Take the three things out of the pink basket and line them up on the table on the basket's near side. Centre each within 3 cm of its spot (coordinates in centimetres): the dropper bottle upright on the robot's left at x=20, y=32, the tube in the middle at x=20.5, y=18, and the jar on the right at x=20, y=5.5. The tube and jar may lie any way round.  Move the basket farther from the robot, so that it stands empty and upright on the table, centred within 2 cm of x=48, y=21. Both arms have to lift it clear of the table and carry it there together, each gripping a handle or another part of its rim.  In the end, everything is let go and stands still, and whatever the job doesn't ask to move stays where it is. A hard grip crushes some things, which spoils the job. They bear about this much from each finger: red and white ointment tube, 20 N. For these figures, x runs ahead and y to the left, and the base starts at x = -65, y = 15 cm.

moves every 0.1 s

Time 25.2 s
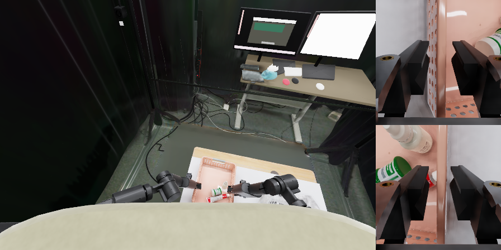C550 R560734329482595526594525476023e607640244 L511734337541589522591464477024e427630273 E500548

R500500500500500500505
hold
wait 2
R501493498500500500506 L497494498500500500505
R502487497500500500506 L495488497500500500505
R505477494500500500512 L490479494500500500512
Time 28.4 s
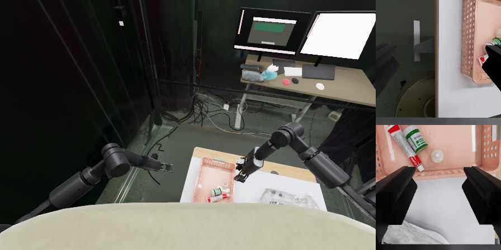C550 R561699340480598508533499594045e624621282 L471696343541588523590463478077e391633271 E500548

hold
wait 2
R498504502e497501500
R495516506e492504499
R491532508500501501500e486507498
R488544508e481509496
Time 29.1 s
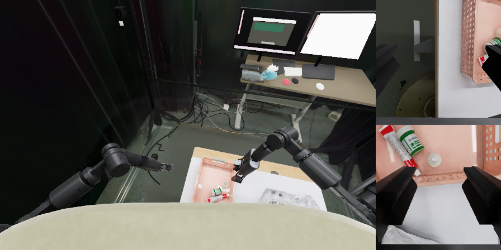C550 R559708342480598508534500594046e621623281 L472696343541588523590463478077e391633271 E500548

R489552505e477510495
R490554499e476510494
R492550494e478509494
R495541492500499499500e482507495
R497525494e488504497
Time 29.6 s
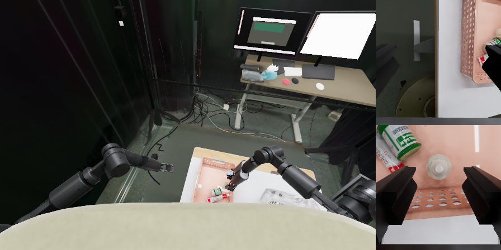C550 R555733341481598507533500594046e610627279 L472696343541588523590463478077e391633271 E500548

R498509497e495501499
hold
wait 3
R499501500
R499503500
R499504501
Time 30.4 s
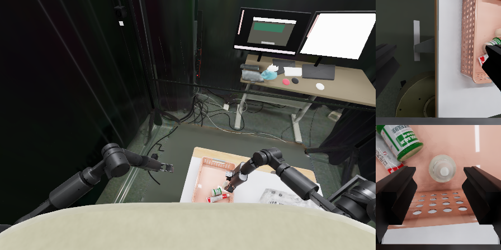C550 R555735340481598507533500594046e609628278 L472696343541588523590463478077e391633271 E500548

R499504501
R499503501
R498503501
R498503501
R498503501
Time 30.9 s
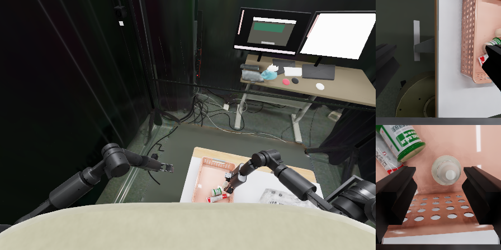C550 R554737340481598507533500594046e607628279 L472696343541588523590463478077e391633271 E500548

R499504501
R499504501
R499503501
R499503501
R499504501
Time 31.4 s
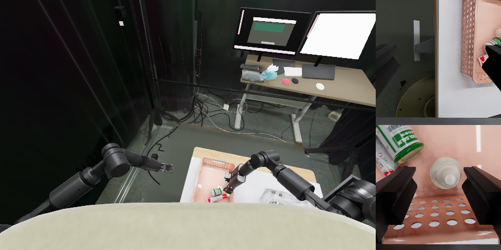C550 R554739340481598507533500594046e606628279 L472696343541588523590463478077e391633271 E500548

R499504500
R499503500
R499503500
R499504500
R499502501
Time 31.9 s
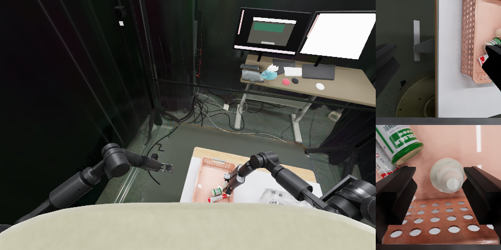C550 R553741340481598507533500594046e604628279 L472696343541588523590463478077e391633271 E500548

R499502501
R499503501
R499504500
R499503500
R499503500
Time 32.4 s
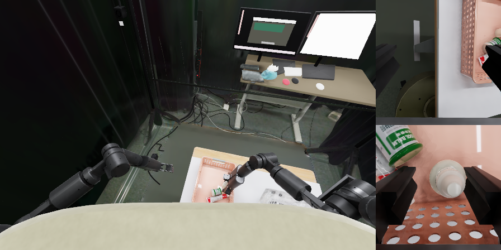C550 R553743340481598507533500594046e603627280 L472696343541588523590463478077e391633271 E500548

R500502501
R499502501
R499503500
R499502500
hold
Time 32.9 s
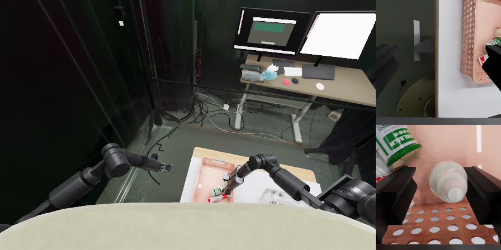C550 R553744340481598507533500594046e602627280 L472696343541588523590463478077e391633271 E500548

hold
hold
R500500501500500500476
R500500500500500500476
R500500500500500500483
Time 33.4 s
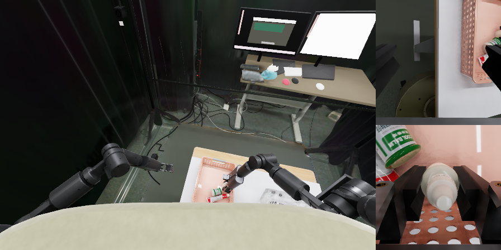C550 R553744341481598507533500594026e602627280 L472696343541588523590463478077e391633271 E500548

hold
hold
hold
R500497500500500500506
R500493500
R500486500
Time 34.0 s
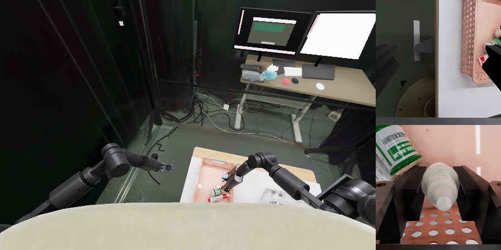C550 R551741342480598507533500594026e603627280 L472696343541588523590463478077e391633271 E500548

R500480499
R501471500
R502465500
R502459500
R501455500
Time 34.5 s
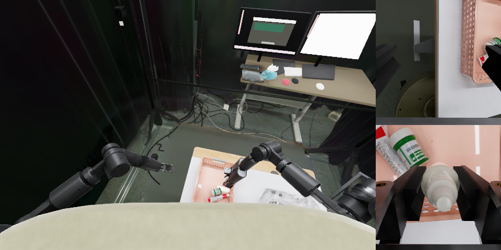C550 R551723341480598507533500594026e610627280 L472696343541588523590463478077e391633271 E500548

R490463489500498500500
R479472478500497500500
R475475474500496500500
R474475473500496500500
R474475473500496500500
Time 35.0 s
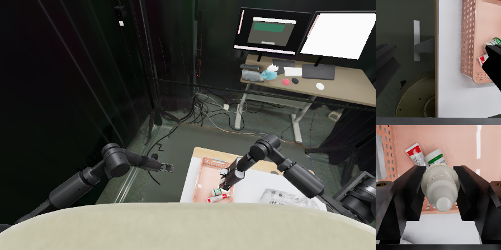C550 R541707330480598507529500596026e612627279 L472696343541588523590463478077e391633271 E500548

R474475474500496500500
R475475474500496500500
R474474474500496500500
R484485485
R495496495
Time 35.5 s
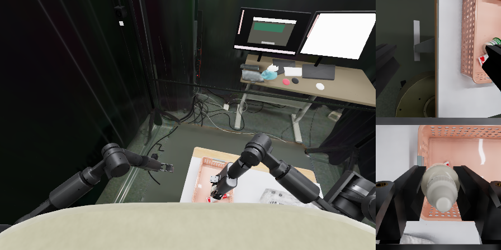C550 R529697318479598505523500597026e606628279 L472696343541588523590463478077e391633271 E500548

hold
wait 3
R496506498e496501498
R484521490499500500500e487505493
R469538478498499500500e475510486
R457551465498498500500e465512479
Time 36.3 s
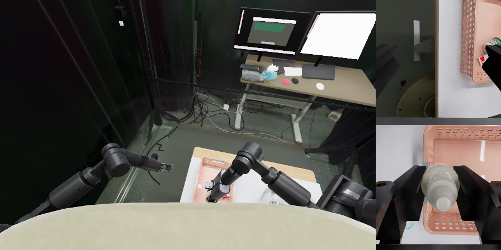C550 R522709313480598503523501597026e600630275 L472696343541588523590463478077e391633271 E500548

R451557455499496500500e459512474
R448556446499494500500e456509471
R449549443500492500500e457506471
R455539446502491500500e462502474
R464526456502492501500e471500479
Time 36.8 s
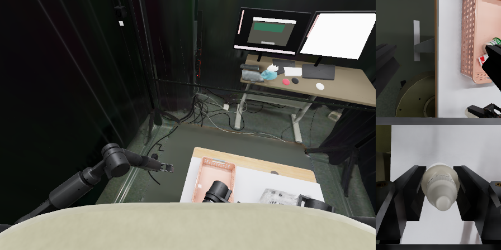C550 R498735287480598502511501599026e581633262 L472696343541588523590463478077e391633271 E500548

R478514473501495501500e483499487
R490505489e493499495
R497501498
hold
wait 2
R500505500
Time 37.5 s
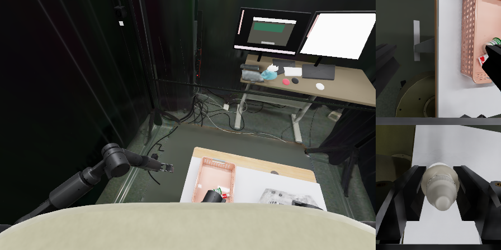C550 R494738281480598501508501600026e576633259 L472696343541588523590463478077e391633271 E500548

R500512500
R500514500
R499511500
R500508500
R500507500
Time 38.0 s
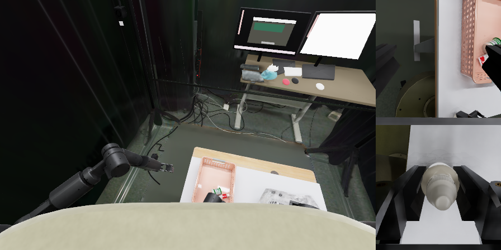C550 R495743281480598501508500600026e574633259 L472696343541588523590463478077e391633271 E500548

R500506500
R500504500
R500502500500500500523
R500500500500500500523
R500500500500500500518
